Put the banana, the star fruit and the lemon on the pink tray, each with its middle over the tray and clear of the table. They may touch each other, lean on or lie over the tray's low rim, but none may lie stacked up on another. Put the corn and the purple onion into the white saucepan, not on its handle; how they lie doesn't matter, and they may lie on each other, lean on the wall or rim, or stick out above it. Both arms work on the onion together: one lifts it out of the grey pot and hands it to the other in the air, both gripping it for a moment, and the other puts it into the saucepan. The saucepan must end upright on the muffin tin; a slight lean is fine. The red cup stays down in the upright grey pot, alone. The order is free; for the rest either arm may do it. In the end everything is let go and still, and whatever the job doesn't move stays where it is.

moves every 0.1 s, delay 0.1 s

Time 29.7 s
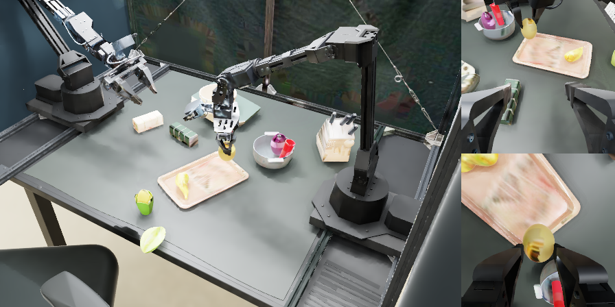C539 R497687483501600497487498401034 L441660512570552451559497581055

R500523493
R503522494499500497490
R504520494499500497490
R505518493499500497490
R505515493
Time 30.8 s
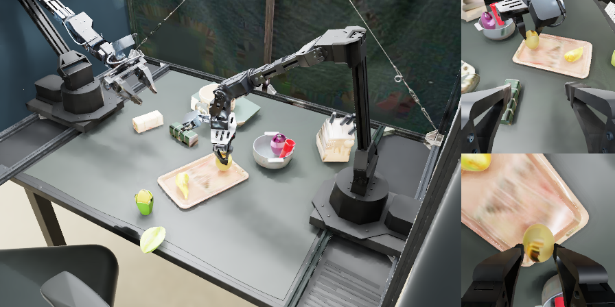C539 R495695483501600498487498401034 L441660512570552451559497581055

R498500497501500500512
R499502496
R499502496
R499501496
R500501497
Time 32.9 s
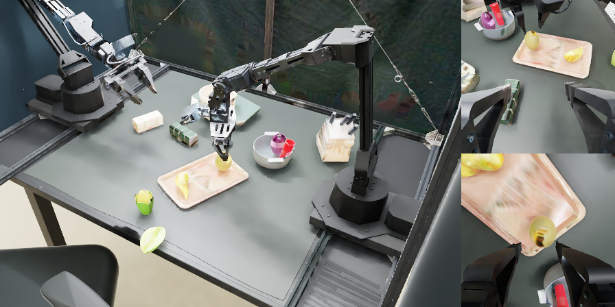C539 R495687481502600499489499401048 L441660512570552451559497581055

R479481466508482502505
R480486463509481502500
R482489463509481503500
R484492463508481503500
R484494463508481503500
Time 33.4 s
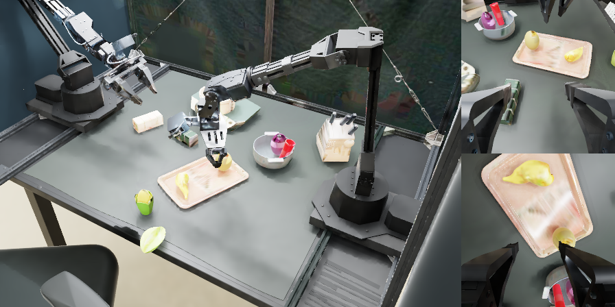C539 R488681466499599511515511402054 L441660512570552451559497581055

R484494463508482503500
R484495462508482504500
R484495462508482505500
R483495462507482505500
R484496462507482505500
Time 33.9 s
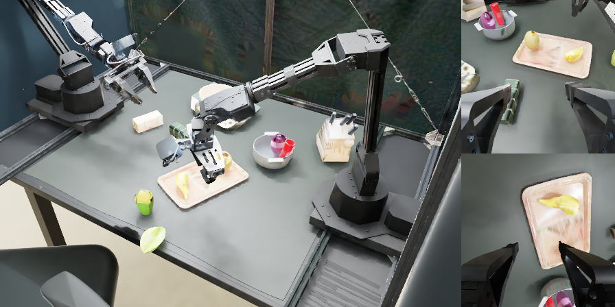C539 R481680450491597521541523412054 L441660512570552451559497581055

R483496462506483506500
R483497462506482506500
R483500462506483505500
R483501462506484505500
R481501462506484505500
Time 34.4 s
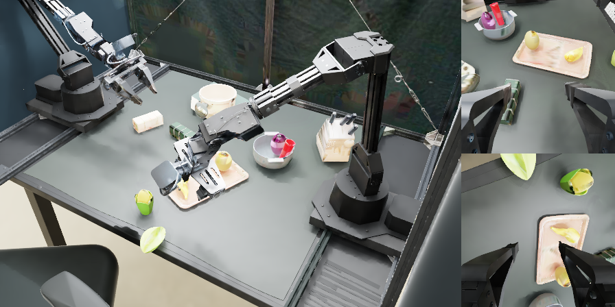C539 R475679433478594526560534428054 L441660512570552451559497581055

R479500461505484506500
R477500461505485507500
R476501462504486507500
R483500474503491505500
R483502478502493504500
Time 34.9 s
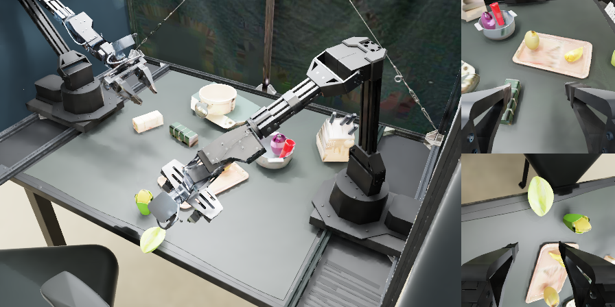C539 R468680418466590527572544446054 L441660512570552451559497581055

R483504480501493504500
R482504480501493504500
R485502483501494503500
R487504490500497502500
R488506495
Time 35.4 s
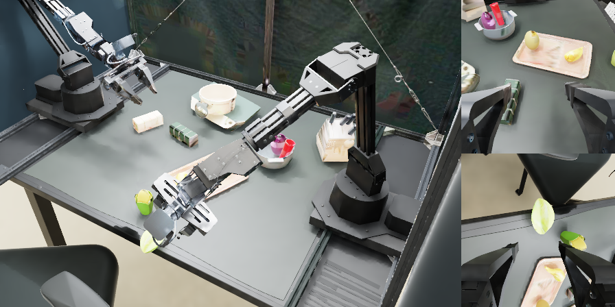C539 R464682411460588526575547453054 L441660512570552451559497581055

R489506498
R490505499
R490504499
R490503500
R490503501
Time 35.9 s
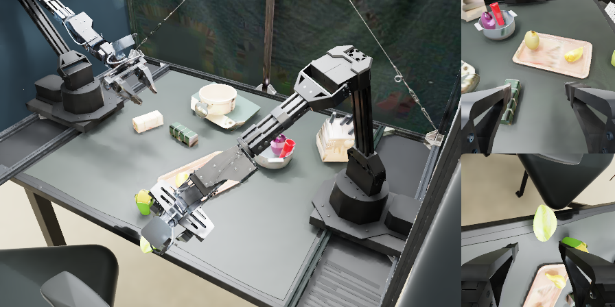C539 R462685410460588525576547455054 L441660512570552451559497581055

R490503502
R491501502
R492499502
R493497502
R493497502
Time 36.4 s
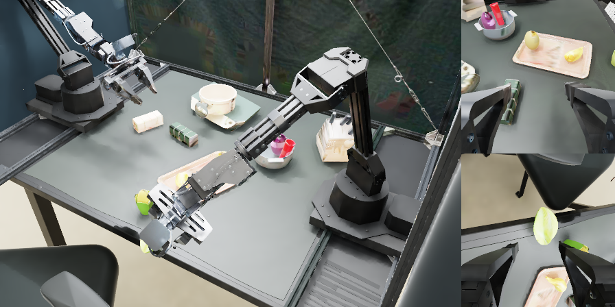C539 R461687410460588525576547455054 L441660512570552451559497581055

R493497502
R495498501
R497499501
hold
hold
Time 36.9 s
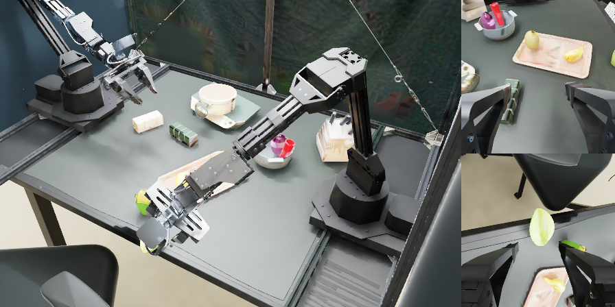C539 R459687410459588525575548454054 L441660512570552451559497581055

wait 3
R498507502501499500500
R495513503
R492518506
R490520507
R490517506
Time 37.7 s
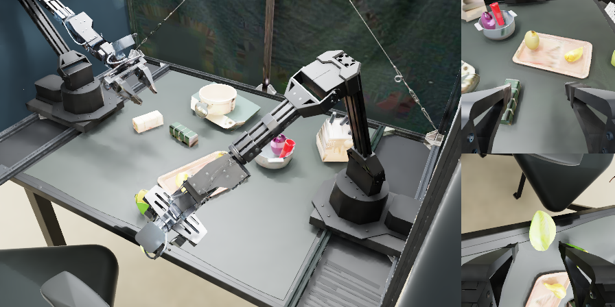C539 R458691411459588525575548455054 L441660512570552451559497581055

R492516505
R494511503
R495508503
R497504502
R498501501
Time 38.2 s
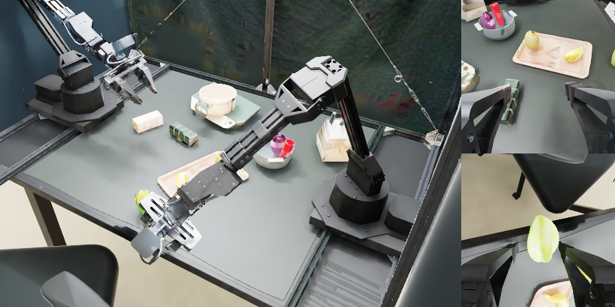C539 R455697413459588525575548455054 L441660512570552451559497581055

R499498500500500501487
R498496499500500501487
R499497499500500500460
R500497499500500500460
R502499499500500500468
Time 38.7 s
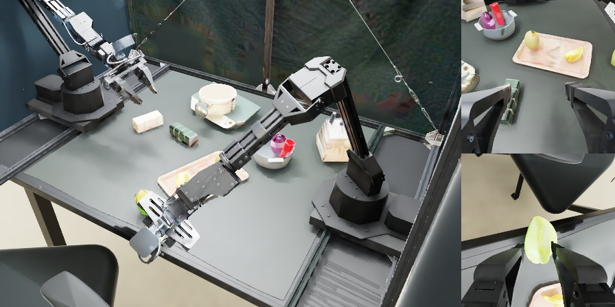C539 R454697414458587525575549455032 L441660512570552451559497581055

R501499499500500500469
R501498500500500500470
hold
R500487499500500501490
R499476498499499502490
R499468499
R498464499499500502490
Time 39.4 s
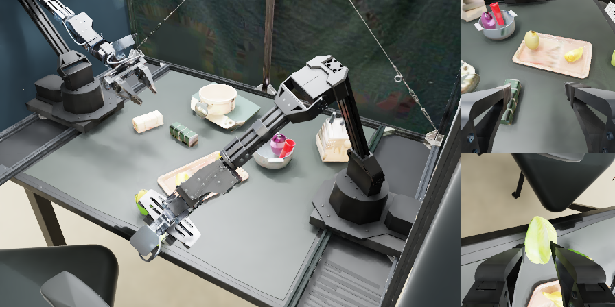C539 R454695414459588525575548455031 L441660512570552451559497581055

R498469499
R498475499500500501490
R498483499
R498488499
R498490498
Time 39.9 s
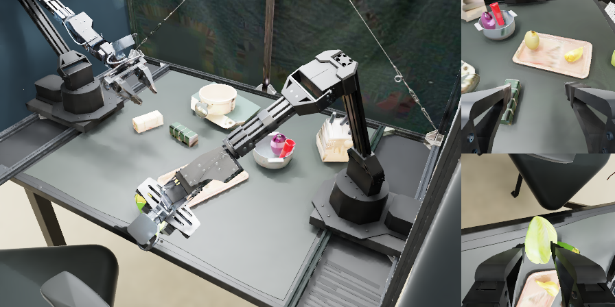C539 R454687414460588526575548455031 L441660512570552451559497581055

R498490498
R498490498
R498491498
R498492499
R498495499
R499497499
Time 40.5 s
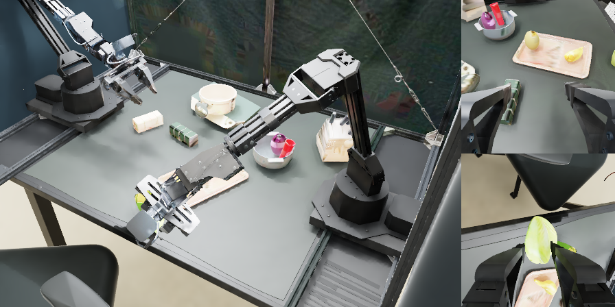C539 R454685414458587525575549455031 L441660512570552451559497581055

hold
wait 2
R502494503500502500490
R503488507500504500490
R508486518500508501490
R512488529500511501490
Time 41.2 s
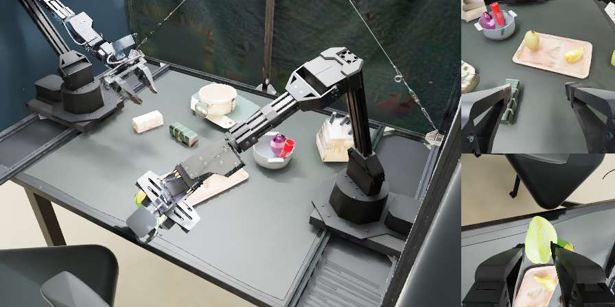C539 R454683415459587526574549454031 L441660512570552451559497581055

R516495539501514500490
R519501544501515498490
R521505544501515498490
R521507544501515498490
R521508543501515498490
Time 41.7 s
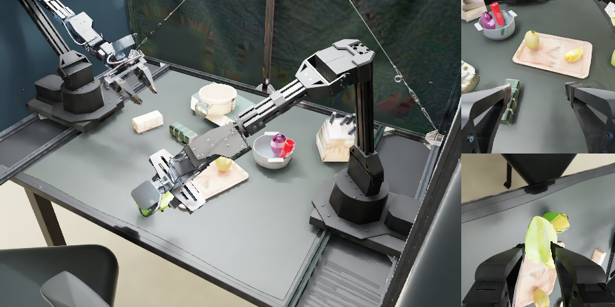C539 R459678427462587533563550441031 L441660512570552451559497581055

R522509543501515498490
R522510543500516498490
R522511543500516498490
R522511543501516498490
R523512542501516498490
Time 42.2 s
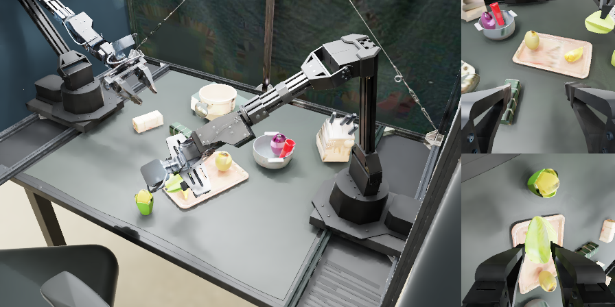C539 R467679446471587541547550427031 L441660512570552451559497581055

R523513542501516498490
R523514542501516498490
R524519540500516497490
R526524537500515496490
R521522527500511496490
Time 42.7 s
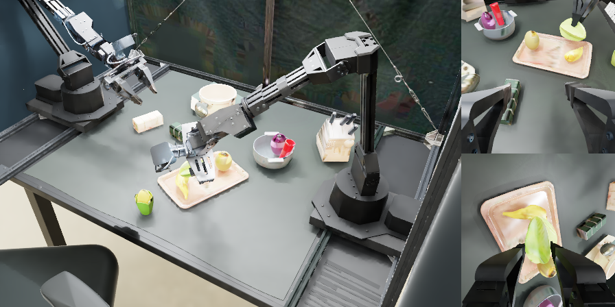C539 R475682462480586546529550418031 L441660512570552451559497581055

R520530521500508494490
R520537517499506492490
R519535514499505492490
R515532510499504494490
R512532505499502496490
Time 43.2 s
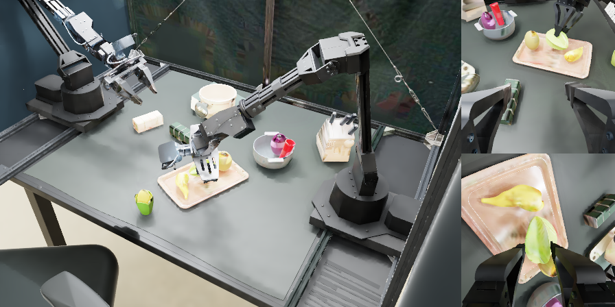C539 R479689470487587547522549416031 L441660512570552451559497581055

R511528503500501496490
R511524503500501496490
R510523503500501496490
R511520503500501495490
R511517503500501495490
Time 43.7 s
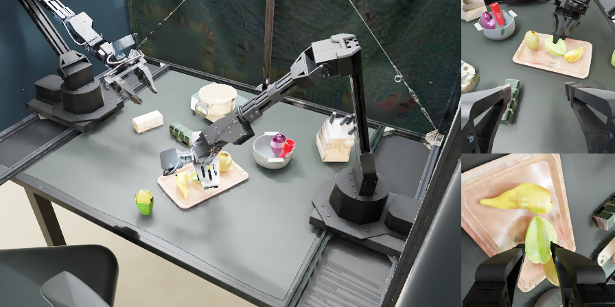C539 R480695470488588547522548415031 L441660512570552451559497581055

R505507503500501498490
R499499504500501501490
R500500504500501501518
R500500504500501500518
R502502504500502499515
R503503504
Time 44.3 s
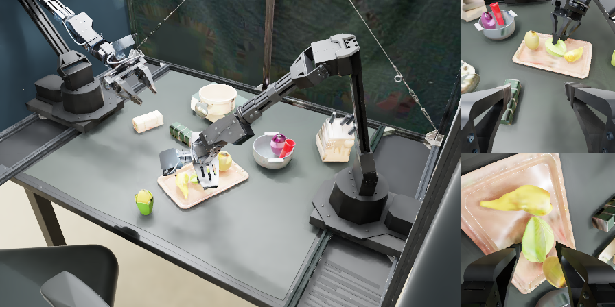C539 R479695470487588547521548415046 L441660512570552451559497581055

R504504504
R503504504
R503504503
R503504501
R502503501
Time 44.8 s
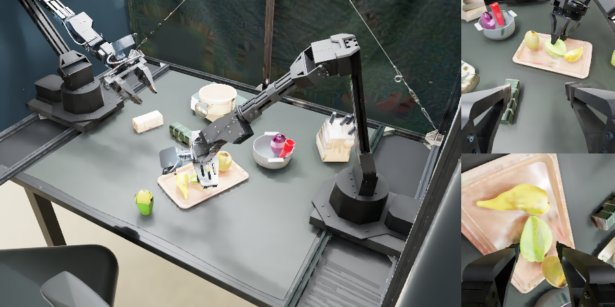C539 R479695471488588547520548415047 L441660512570552451559497581055

R502504501
R502503500
R501503500
R501502500
hold
hold
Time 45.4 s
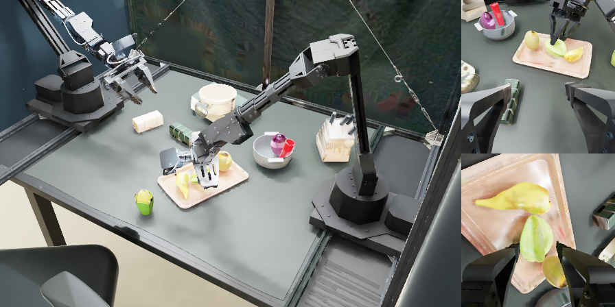C539 R480696471489588547520548415047 L441660512570552451559497581055

hold
R500490496500500501500 L501501495498499504500
R500480492501500502500 L501502490496498508500
R505469490501497500500 L502503482493496513500
R509463487500494498500 L502503475491494517500
R518468495499491492508 L502504471492493519500
R525476504497490488508 L503503471493493519500
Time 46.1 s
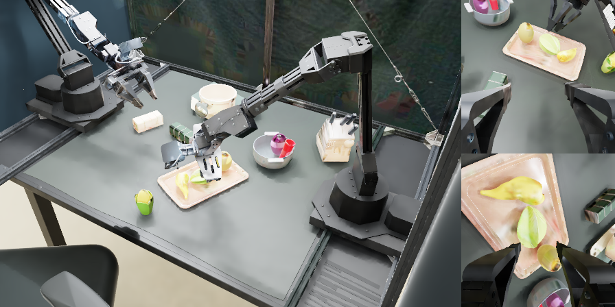C539 R482689470489587547522548415047 L441662507565558451553512584055

R530485511495490485505 L503503471494492518500
R532489517494492485500 L503502472493491518500
R532491518492492485500 L502501472494491518500
R532492517490492485500 L502501472495490518500
R530491517489492488500 L502500472495489518500
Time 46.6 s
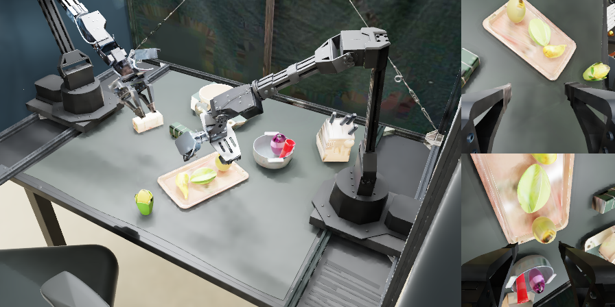C539 R495682475505592539548532418054 L443664495552572453530537588055

R527488518488492490500 L502500472495489517500
R525487519487492493500 L502499472496488517500
R524487519486492494500 L502500472497488517500
R524487519486493497500 L501499472497488517500
R524487519485493498500 L501499473497487516500
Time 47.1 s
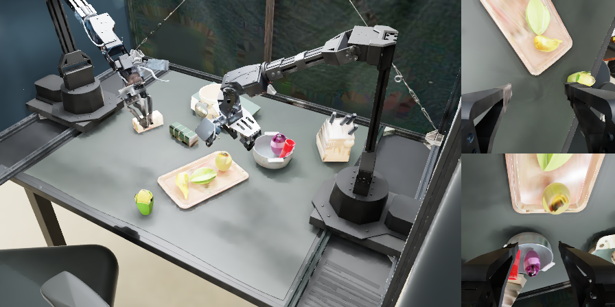C539 R507680482516596523561509421054 L444666485540581457502546589055

R524487519485492500500 L501499473498487516500
R523488519485492502500 L501498472498487516500
R523489519485492505500 L501498472499487516500
R523490519486492507500 L500499472499486516500
R523490519487492509500 L500498473500486515500
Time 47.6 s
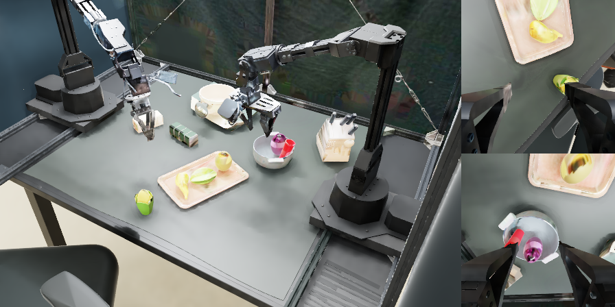C539 R518677490516599502571489430054 L446668474527589463469545584055

R522491518487492510500 L500498472500486515500
R522491518489492512500 L500498472500486515500
R522493518490492514500 L500498472501486515500
R521497517492492516500 L500498471501486515500
R521501516493492516500 L499498471502486515500
